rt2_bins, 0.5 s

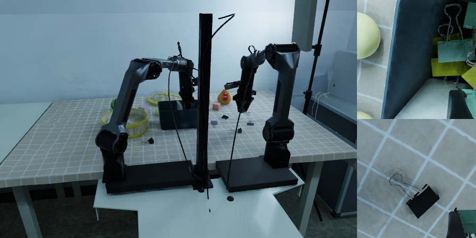R 300 -275 96, 3 3 -100, 51 -86 -2, 32. L 391 -27 99, 30 -10 -95, -95 -15 -28, 32. Camera -801 186 565, 90 -13 -41, -14 -99 0

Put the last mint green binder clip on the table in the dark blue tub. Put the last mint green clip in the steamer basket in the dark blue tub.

0 135 145 137 130 125 117 198 125 131 147 129 128 127 144
